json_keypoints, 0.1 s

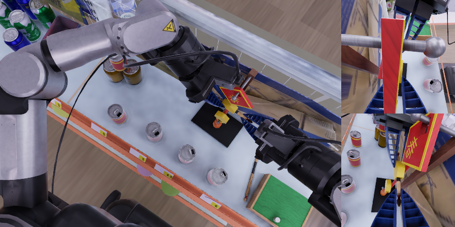R 452 -76 225, 31 77 -55, 92 -11 36, 7. L 461 4 228, 0 -70 -71, -100 -1 0, 16. Camera 201 4 843, 25 15 -96, 52 -85 0
{"right": {"points": [414.5, -168.7, 291.1, 439.1, -74.5, 219.7, 464.5, -77.5, 229.6]}, "left": {"points": [460.2, 87.6, 313.4, 442.4, 3.5, 227.7, 478.9, 3.7, 227.7]}}

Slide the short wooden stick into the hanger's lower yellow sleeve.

{"right": {"points": [413.0, -184.8, 290.3, 441.2, -91.2, 220.0, 459.7, -93.5, 227.3]}, "left": {"points": [460.3, 87.7, 313.5, 446.5, 3.7, 227.7, 475.0, 3.8, 227.8]}}
